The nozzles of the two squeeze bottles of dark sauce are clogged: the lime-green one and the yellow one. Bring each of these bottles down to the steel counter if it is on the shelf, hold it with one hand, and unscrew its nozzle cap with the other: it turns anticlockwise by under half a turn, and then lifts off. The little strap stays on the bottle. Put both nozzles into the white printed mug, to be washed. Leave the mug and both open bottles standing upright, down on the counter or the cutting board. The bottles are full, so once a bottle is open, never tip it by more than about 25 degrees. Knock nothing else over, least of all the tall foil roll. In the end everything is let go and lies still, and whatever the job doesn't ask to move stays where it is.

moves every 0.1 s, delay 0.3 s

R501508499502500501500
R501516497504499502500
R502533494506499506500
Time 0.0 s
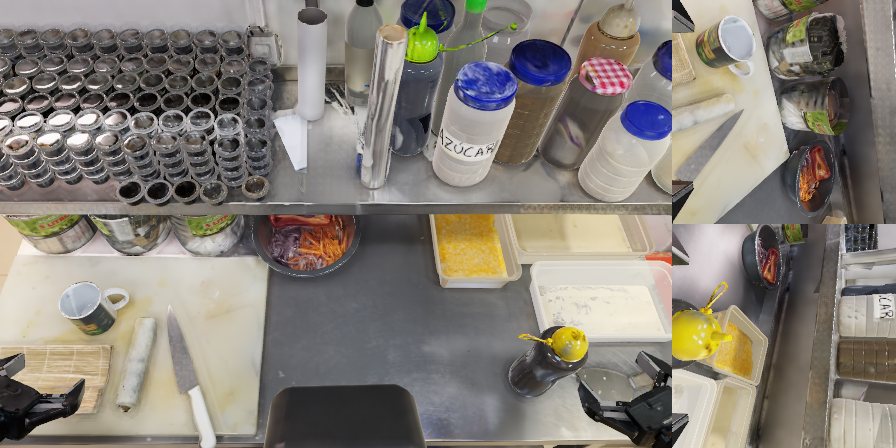C556 R604701324462525589592497540107e573723220 L387703322527557578594503465107e398712221

R503545493508498508500e477494481
R502551493508499509500e490486475
R502555491506499507500
R500552495505499506500
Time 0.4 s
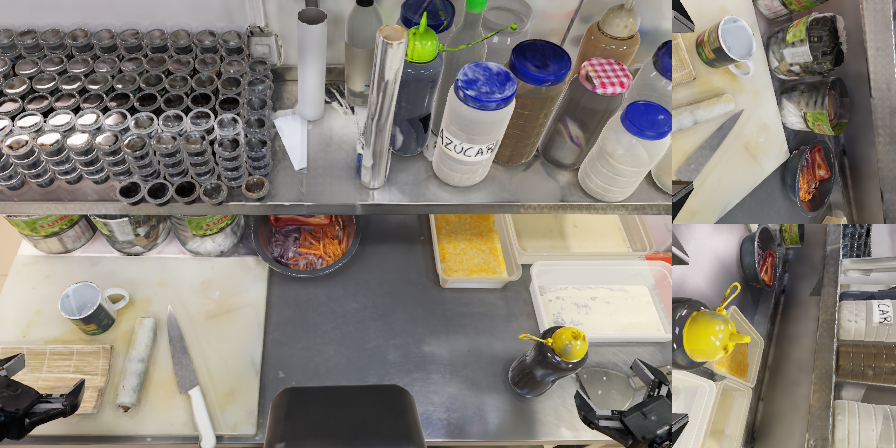C556 R604711323459513590591496542107e567724218 L387703322527557578594503465107e398712221

R499547500504499505500e501503504
R498532502502499503500e507500501
R499520501501500502500
R499509500
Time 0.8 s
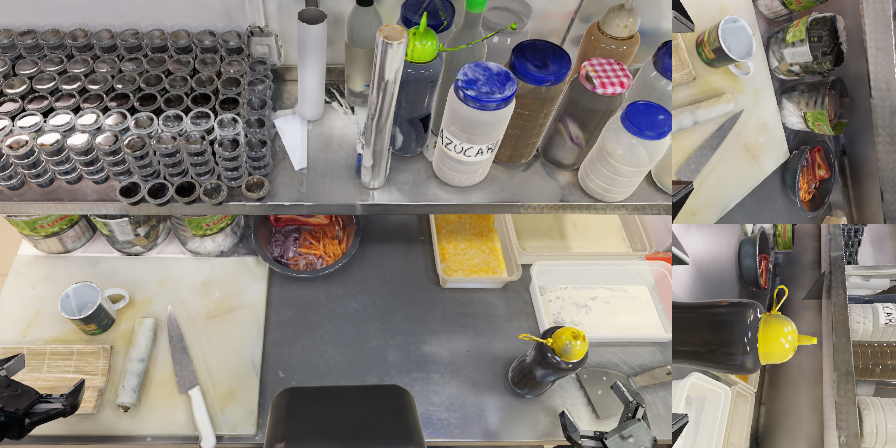C556 R605731320458502591591499542107e564722214 L387703322527557578594503465107e398712221

R500503500e504498498
R500500501e505497497
hold
hold
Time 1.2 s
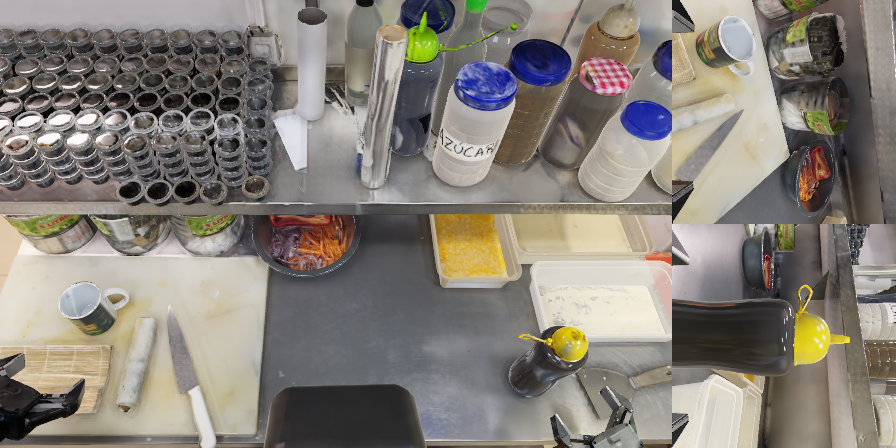C556 R605736321458500591591500542107e565722214 L387703322527557578594503465107e398712221

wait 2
R495504510
R490507520
R484503530e515500506
R482500535e521499505
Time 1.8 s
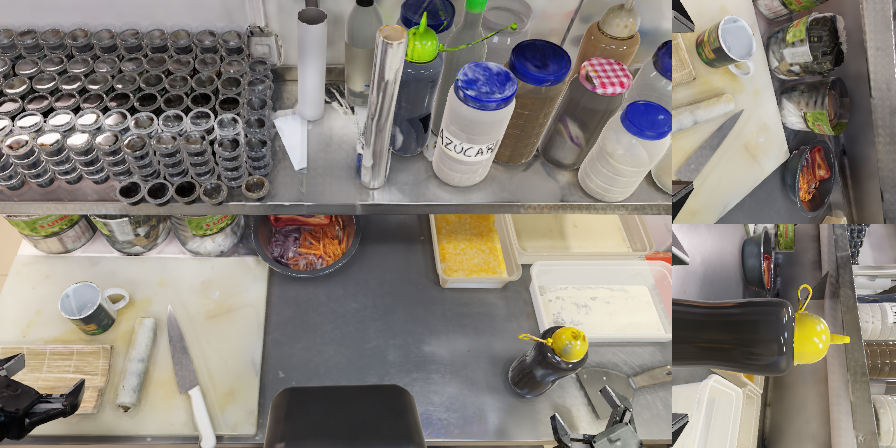C556 R604737322458500591591500542107e567722214 L387703322527557578594503465107e398712221

R483501526
R487500519
R494498511500499500461e517494499
R497498504500499500461e522489493
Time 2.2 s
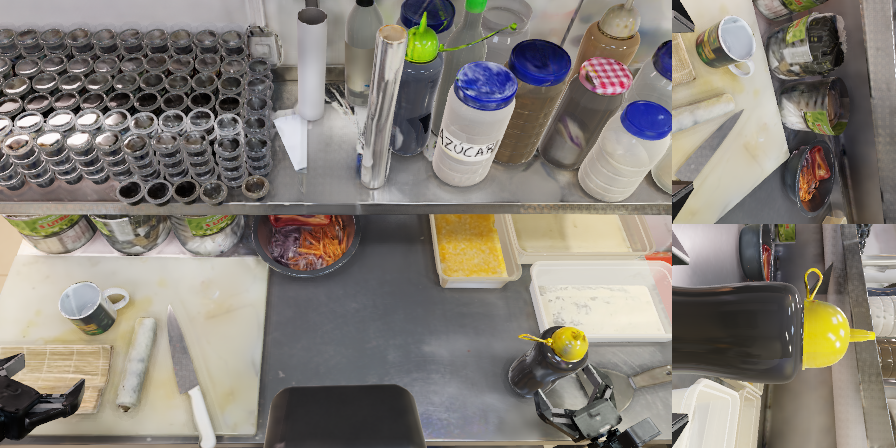C556 R599738334458500591591500542107e572722216 L387703322527557578594503465107e398712221

R498502499499498499470
R499503499499499500484
R499503499499500500484
R499503499499500500484
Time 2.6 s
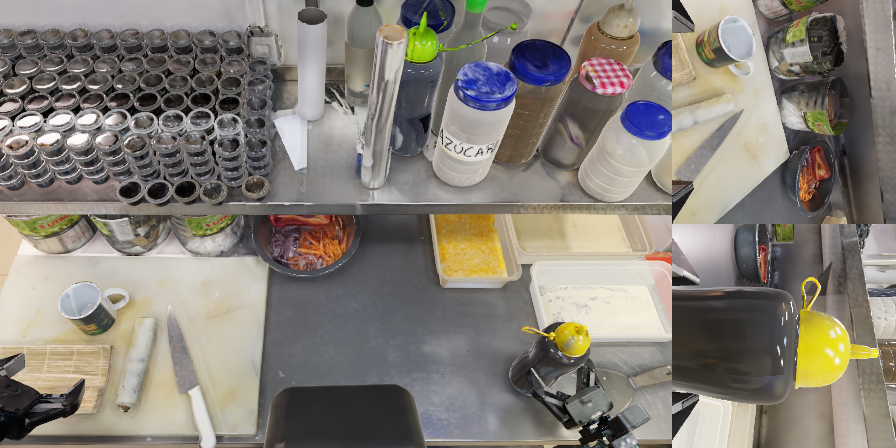C556 R597737337457499590590500543085e576721216 L387703322527557578594503465107e398712221

R499503499
R499503500
R499503500
R499503499
R497493500 L506498503498505502500
R494484500 L511495506496509504500
R478480502501498500490e512486487 L521491511493518508500
R466476506503497499490e513485487 L529487515490524511500
R446480508504493499490 L533486517489527513500
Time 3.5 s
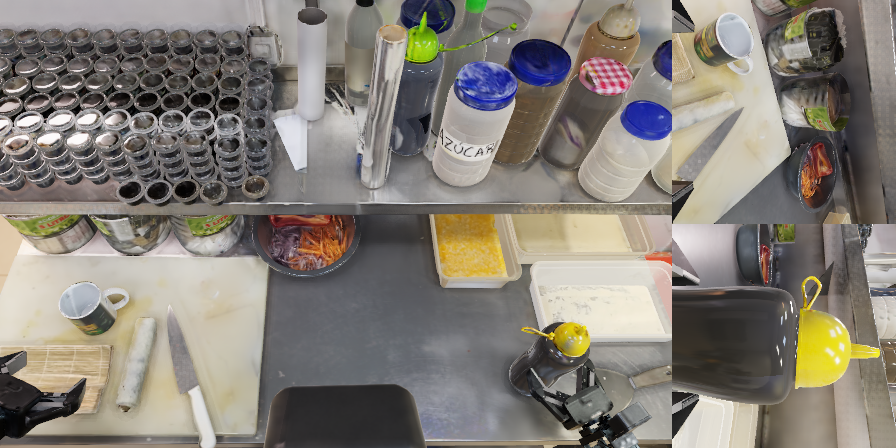C556 R596737337458502590591502542085e577719215 L390701323530559575591505460107e393708224

R435486510503493499490 L533486517488528513500
R431487511503493500490e503499500 L533486517488528513500e460439542
R432485511505493501490e508499503 L532486517489527513500e469439546
R430486510505492500490 L531487515491527513500
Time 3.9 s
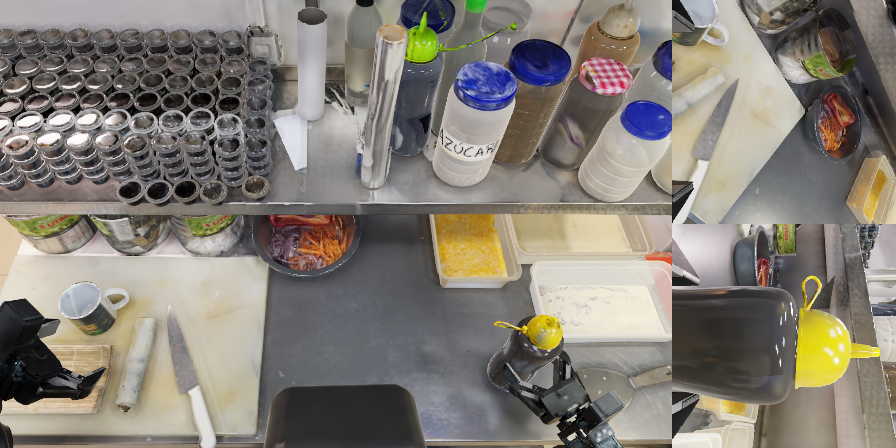C556 R578734340453504588588501547085e579716211 L403695329542575551568510428107e377690235

R430485510504493501490 L531488515492527513500
R432482511505493502490 L531489514493527513500
R432482512505493502490e504512521 L531489513494528512500
R432482513505494501490e505514525 L532490512496528512500
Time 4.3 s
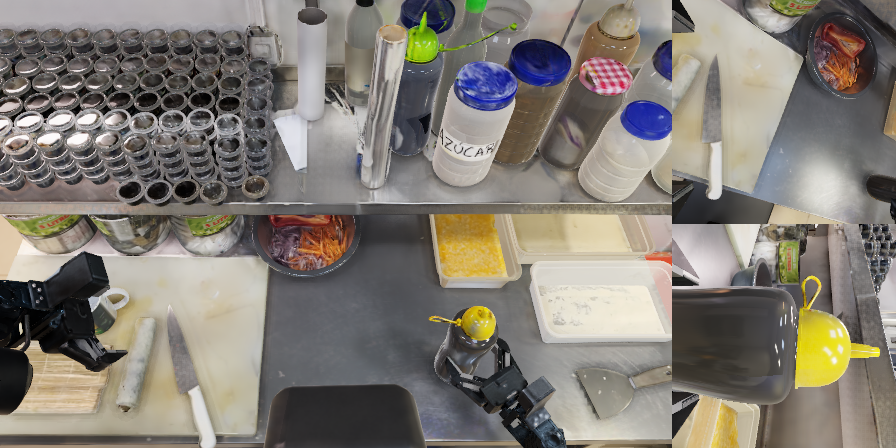C556 R551735344446505584584499554085e579718214 L416689335541588523532509406107e367668254

R430482511505492501490 L532491512497529512500
R430480511505492502490 L533492510499530511500
R433480512505494502490 L532492509501529510500
R433482512504494503490e489518537 L532493508502529510500
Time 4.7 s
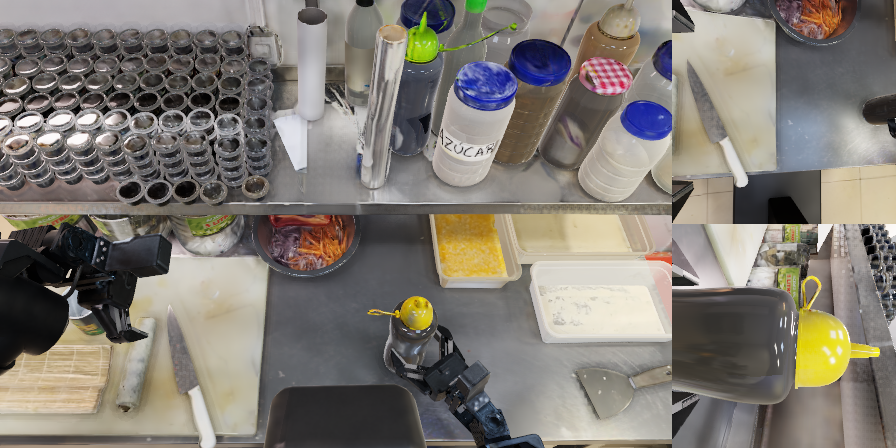C556 R524735348439505579579498561085e577723222 L430684340530595503488506401107e369650271

R432482512504493503490e489517541 L532493508503530509500
R438484511505493501490 L531495508503529508500
R445486511505495502490 L531497509503528507500
R464494508504497503490e495507528 L532499509503528506500
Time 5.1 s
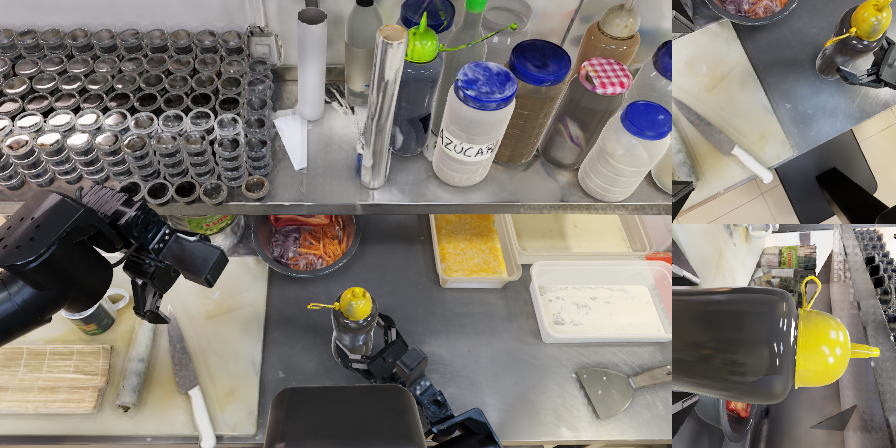C556 R498735353432505573573498568085e572730234 L444681343516599495446505416107e376638285

R480502505503499503490e506503522 L532500509503528505500e527480526
R493503504504499501490 L537504511503531504489e532481529
R496507502 L540507513503533504489
R499506501 L540512514502533502483
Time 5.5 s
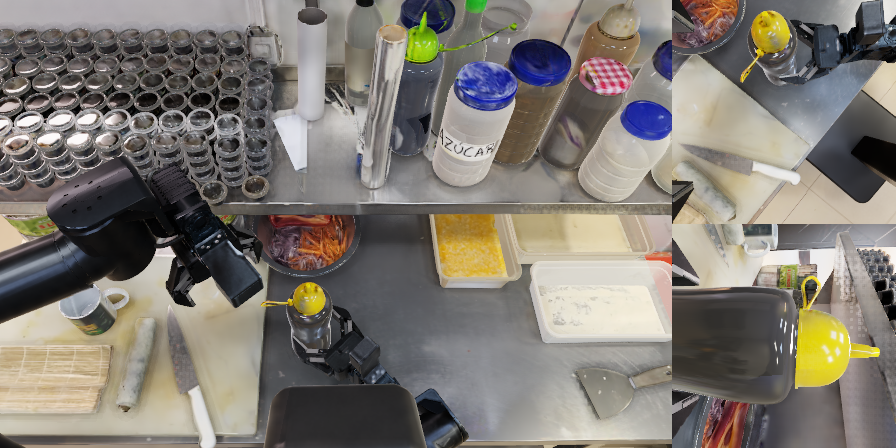C556 R482736356429502571571497571085e568733244 L457680346505600496415503447107e386632298

R500505500e512498509 L541514514501532501489
R500504500e515498511 L537514513500527501487
R500505499 L534512511500524500492
R500504500 L524508508501517499493e527500516
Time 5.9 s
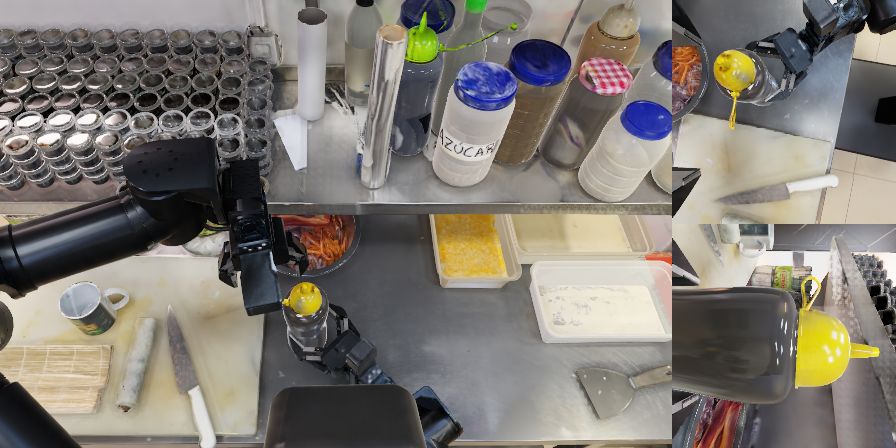C556 R481736357429499571571497571085e570733247 L474684351500600499400500493089e400628310

R501504500 L515505505500510499500e519497508
R501504500 L504502504500504501500
R501504500e507499504 L501501502
R501504500e506499504
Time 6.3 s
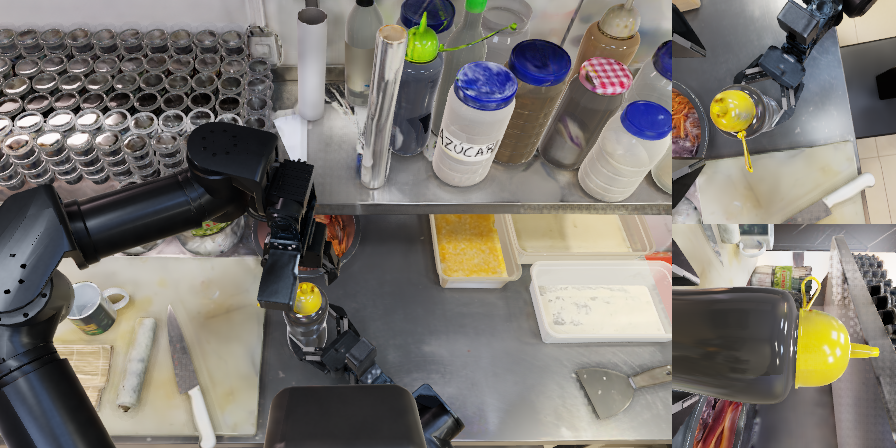C556 R481736356429499570570496571085e573733250 L484687354501600500402501520080e411630318

R500504499
R500504500
R500504500
R501504500
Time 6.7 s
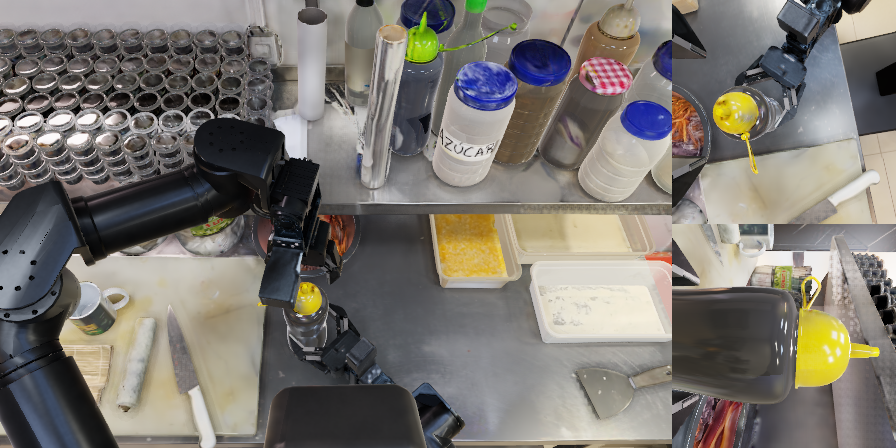C556 R481736356429499570570496571085e574733250 L484687354500600500402500520079e413630319

R501504499
R501504500 L498515501
R501504500 L496529501
R501504500 L495543499
R501504500 L497550499
R501504500 L498542497499500500491
R501504500 L499529497499500500491
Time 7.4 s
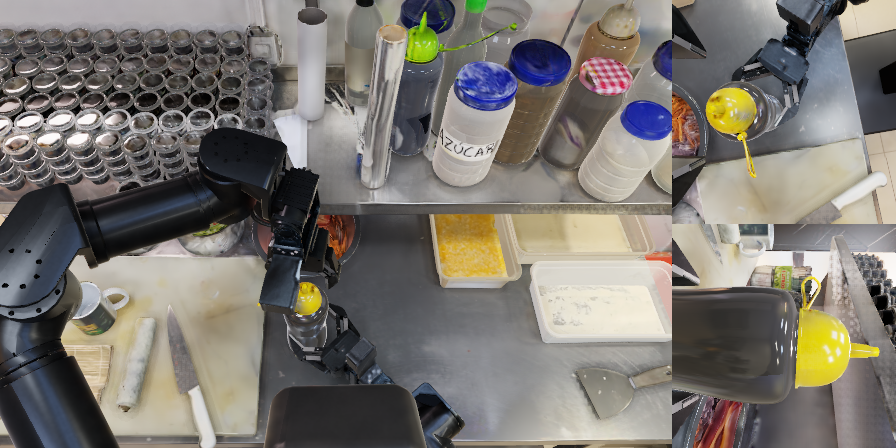C556 R481736357429499570570496571085e574733250 L484698356500600501402500521079e412633320

R501504500 L500514498500500500467
R501504500 L500505498500499500472
R501504500 L500500499500490500482
R501504500 L500499500500481500487
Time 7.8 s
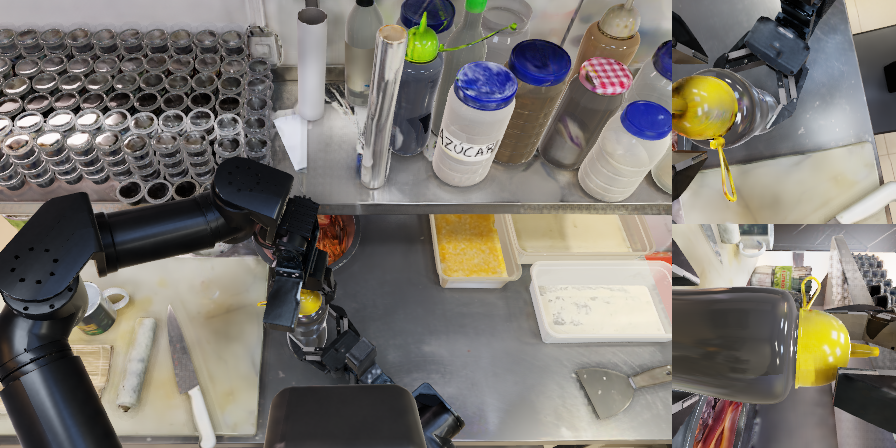C556 R481736357429499570570496571085e574733250 L483711355500600500402500521062e411638321

R501504500 L499499500500469500487
R500504499 L499498499500461500487
R500504499 L499498499501459500490
R500504499 L499498499501460500490
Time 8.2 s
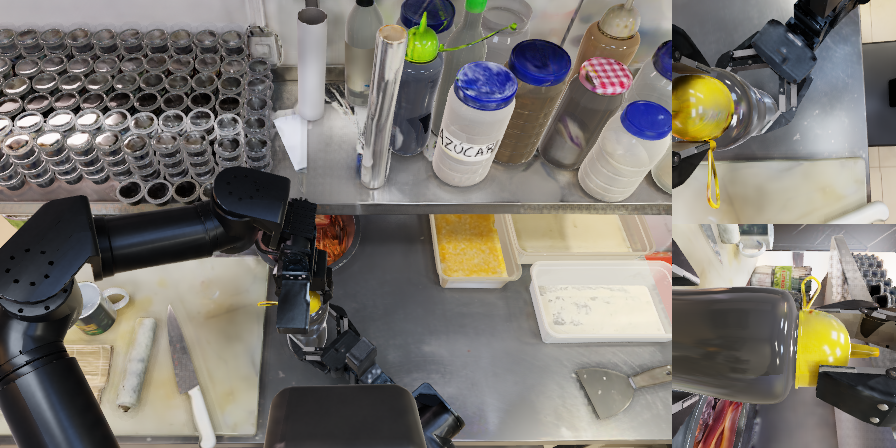C556 R481736357429499570570496571085e574733250 L483711355500600500400500492057e410637320

R501504500 L499498499501460500490
R501504500 L500498500501460500490
R501504500 L500498500501461501490
R501504500 L500498500500462501490
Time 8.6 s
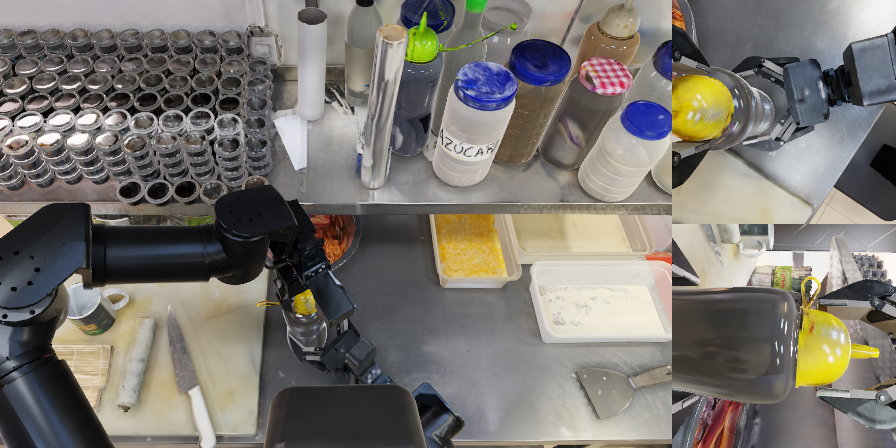C556 R481736356429499570570496571085e574733250 L483711355501600500424500435057e410634319

R501504500 L501499499500472500490
R501504500 L501499500500482500490
R501504500 L501499500500492500514
R502504500 L501499500500498499512
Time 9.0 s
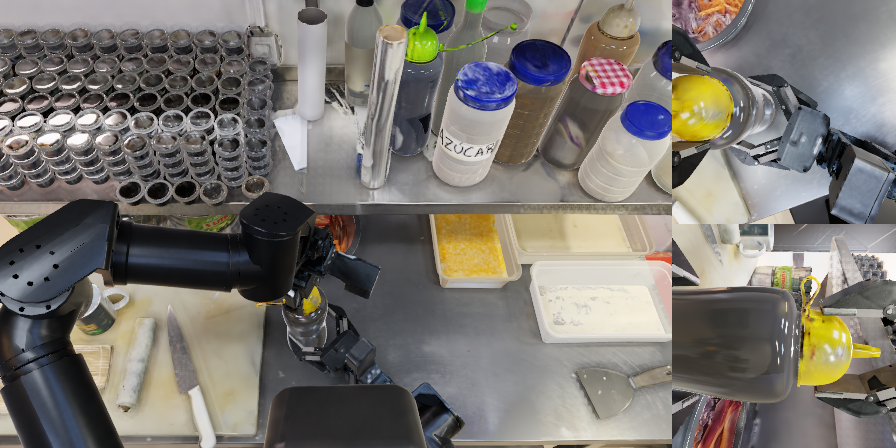C556 R481736356429499570570496571085e574733251 L483710355500600500468500405057e415634321

R502504500 L501499500500500499509
R501504500
R501504500
R501504500
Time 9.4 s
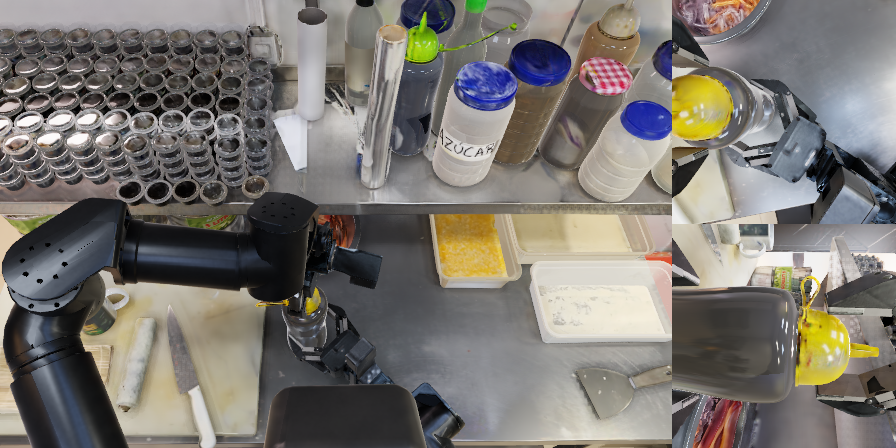C556 R481736356429499570570496571084e574733251 L483710355500600500474500403068e417635322

R501504500
R501504500 L500490500
R501504500 L500481500
R501504500 L501479501501500500495
R501504500 L500483502501499500495
R501504500 L500490501501500500460
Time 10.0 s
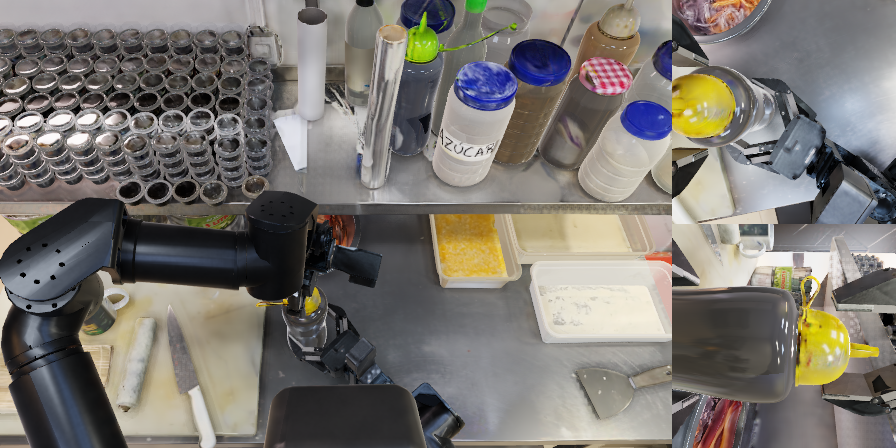C556 R481736356429499570570496571084e574733251 L483707354500600499474499403068e416634322

R501504500 L500495501500500500460
R501504500 L500498500500500500460
R501504500 L500498501501500500467
R501504500 L500499501500500500479
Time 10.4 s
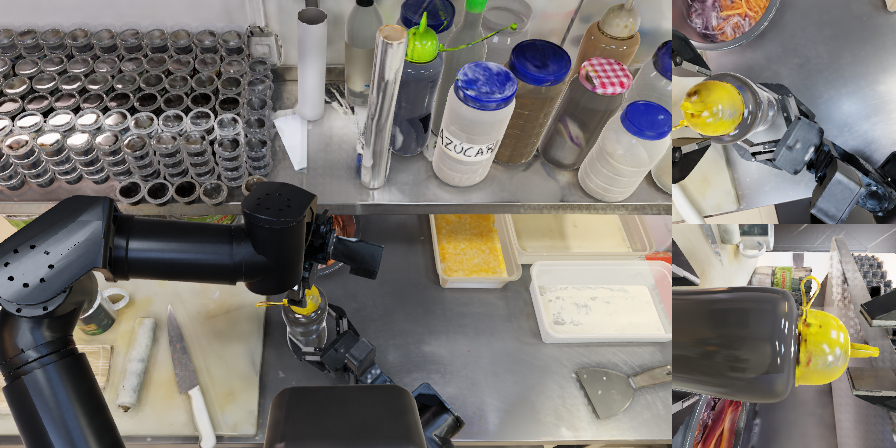C556 R481736356429499570570496571084e574733251 L483703355500600500474500403034e416631321

R502504500 L500499500500500500491
R501504500 L500487500500500500491
R501504500 L500476500500500500491
R502504500 L500473500
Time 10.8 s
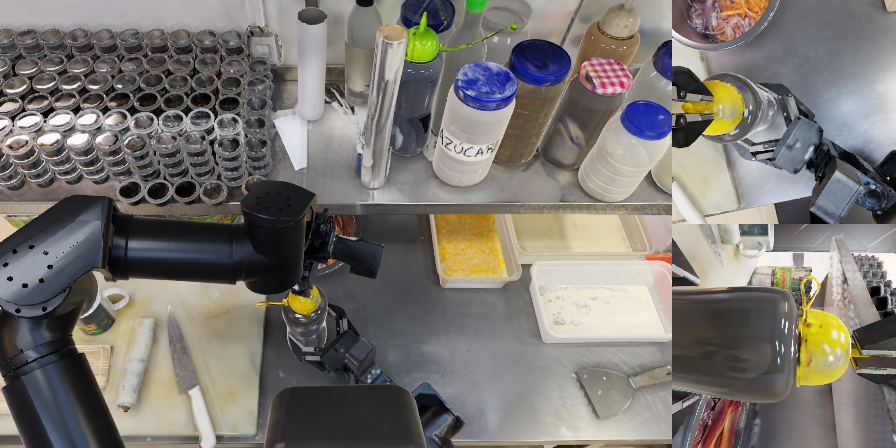C556 R481736356429499570570496571084e574733251 L483702355500600500475500403010e416630320

R502504500 L500476500
R501504500 L501486501
R501504500 L501495502
R502504500
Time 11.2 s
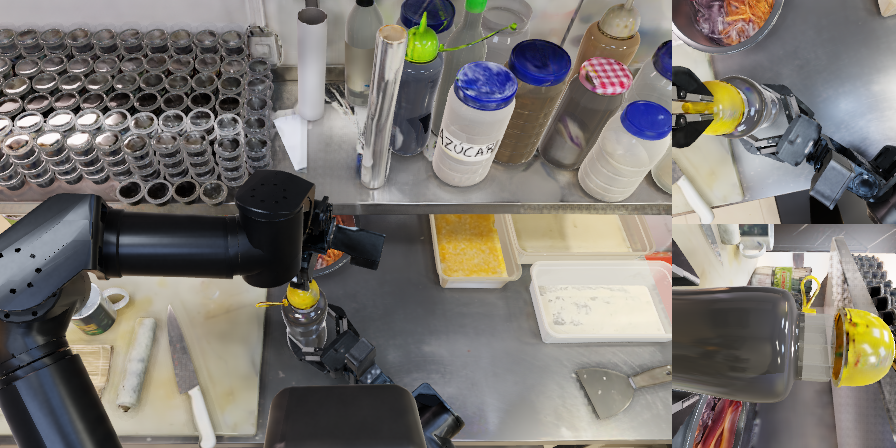C556 R481736356428499570570496571084e574733251 L483693354500600499475499403010e416626318

R502504500
R501504500
R501504500
R502504500
R502504500
R501503500499501500523 L492494500
R501503500499501500523 L484489501
R501502500499500500518 L467490503502507500491
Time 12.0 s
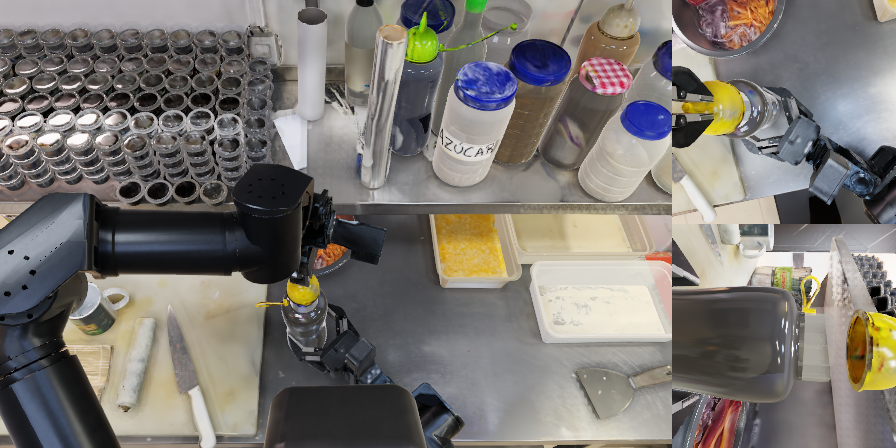C556 R481736356428499570570496571084e574733250 L483692355500600500475500403010e415624316

R500495501501500500505e506499505 L454494503503515501491
R508495493e514496498 L443502503502514501491
R515494485 L440508502501512500491
R526498476 L438514502500507500491
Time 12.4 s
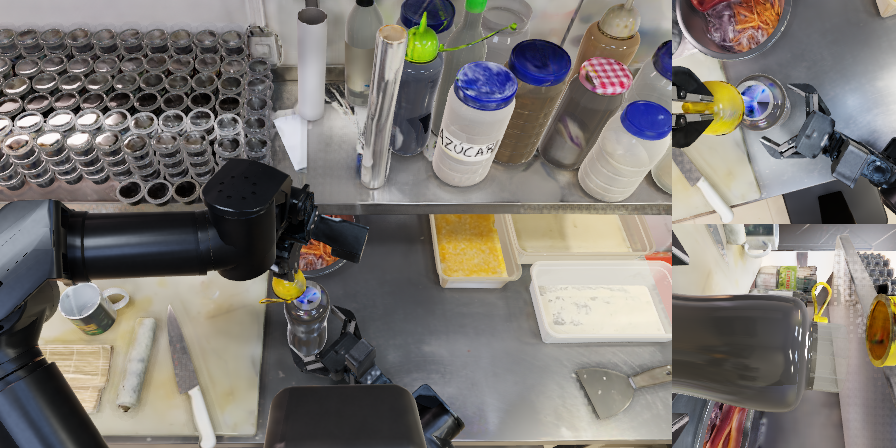C556 R481739356429501571571496571107e575732249 L472688356500600502463502407010e405625310

R532498469 L438517502500504500491
R526500474 L438519501500503500491
R517500482 L438519501500502500491
R508499492 L438518502500502499491
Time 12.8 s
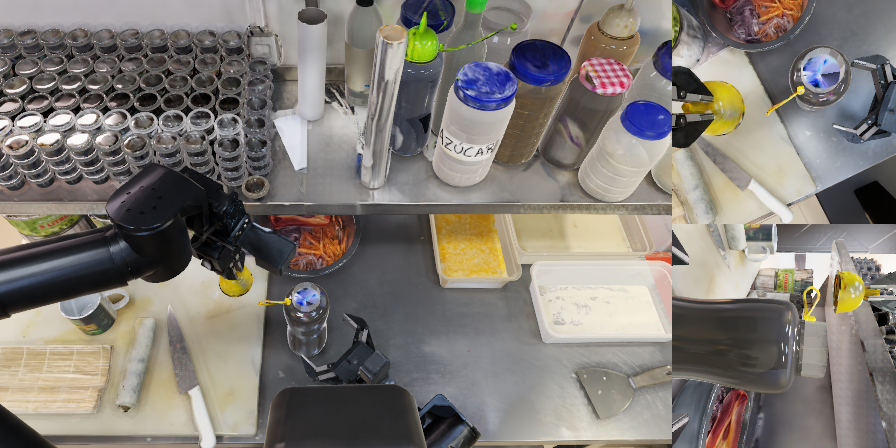C556 R490736348429500570570495571107e583729244 L447692358499600504450503414010e386631298

R503499498 L438518503500502499491
R501498500 L438518503500502500491
R500498500 L439519503499502500491
R500498500 L438519502499502499491
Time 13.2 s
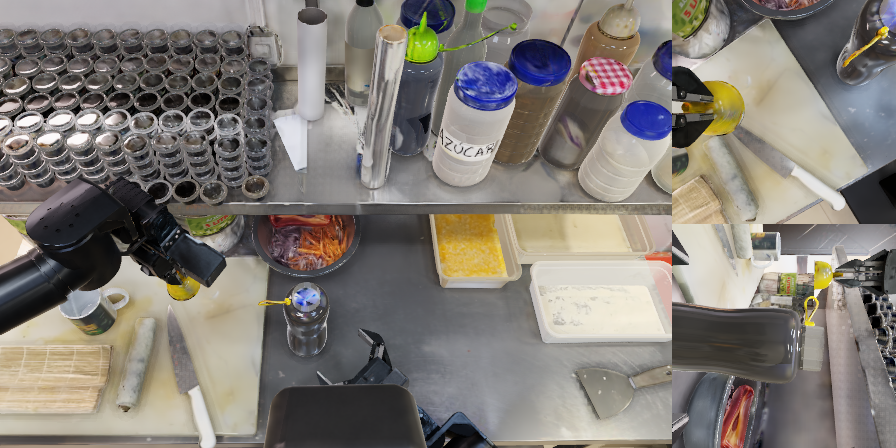C556 R494737343429501570570495571107e588726239 L422699360499600505445504417010e375642286

R500497500 L437519502500502499491
R500498500 L438520503500502500491
L438520503500502500491
L443518502500502500491
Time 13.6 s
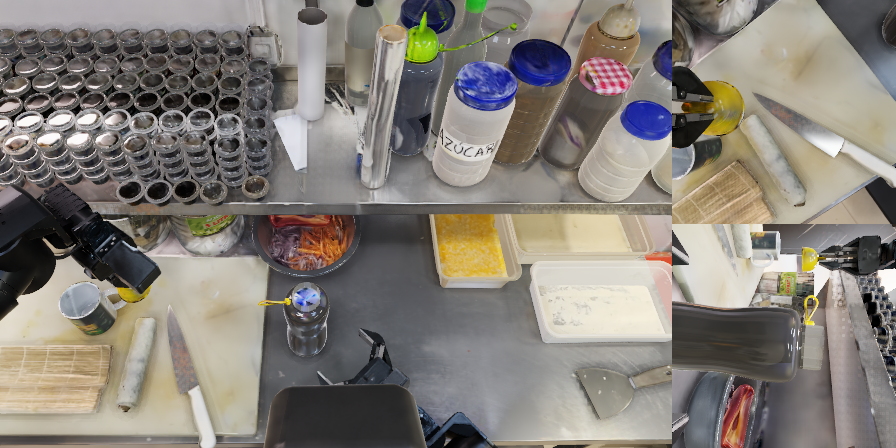C556 R494737343429500570570496571107e588725239 L396706362500600505440504420010e370649280

L447517501
L464512501499501500491
L476508500
L490504501
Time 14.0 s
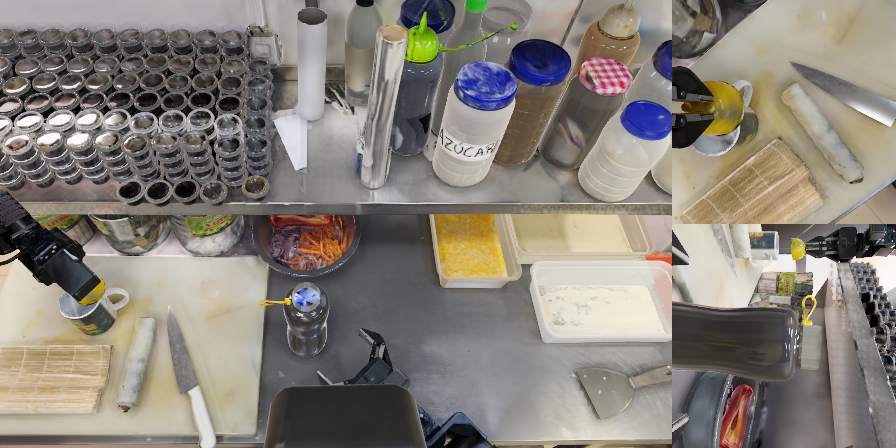C556 R494737343429500570570496571107e588725239 L373713364500600506437505423010e370651280

L497503500
hold
hold
hold
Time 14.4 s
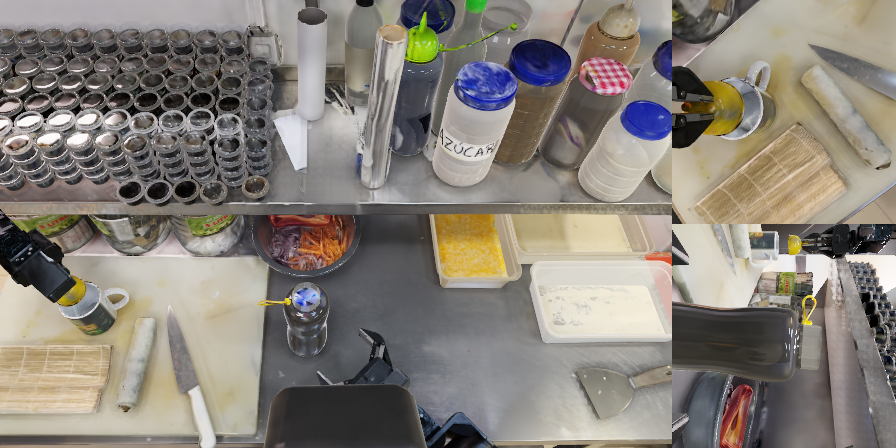C556 R494737343429500570570496571107e589725239 L368714364500600505436504423010e371651283

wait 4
R509493500502500498500 L499511501
R517486501505500496500 L499522503
R534473502510500490500 L499533500
R547463502514500486500 L499539499
R549455503519500480500 L499540498
R544452504522499475500e543459501 L499539498
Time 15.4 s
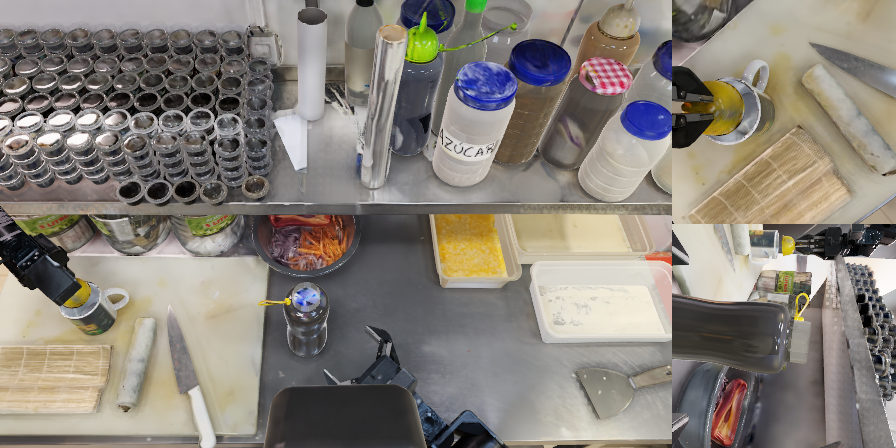C556 R502731343429500570570486570107e596720239 L368722365500600506436505423010e372653284

R537449506524498472500e538458505 L499535498
R533448509526499470500 L499532497
R529444510528498466500 L499525498
R527441510530498464500 L499519498
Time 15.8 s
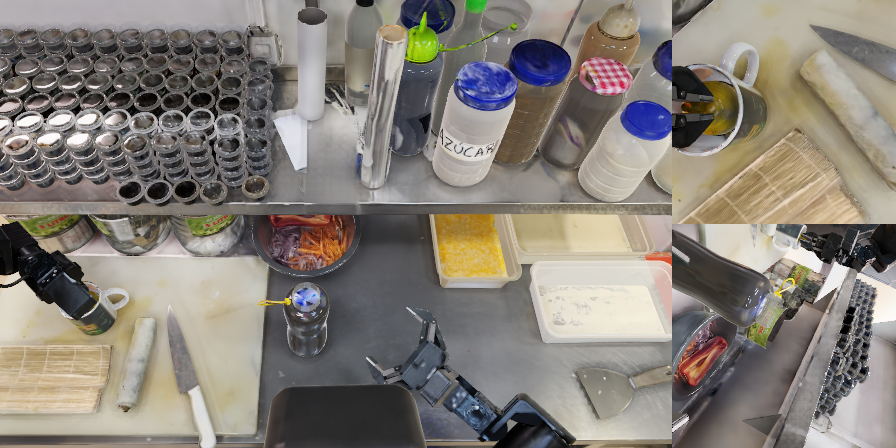C556 R520711345429503570557444560107e613705240 L368738365501600506436505423010e373655287

R525439512531497464500 L499509499500500501514
R525439514530497464500 L499503499500500501508
R523435516530497464500 L501500499500500500505
R522433518530496464500
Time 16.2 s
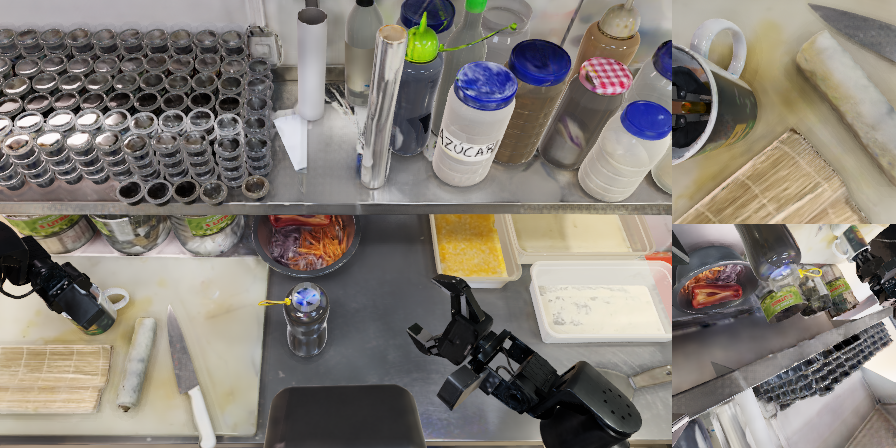C556 R531687350429511570514405529107e624689245 L367745365499600505436504423012e374657289

R520431520529495463500 L500488500
R519430522529495463500 L500476500
R517429522529495463500 L502459502
R516429523527495464500 L502447503
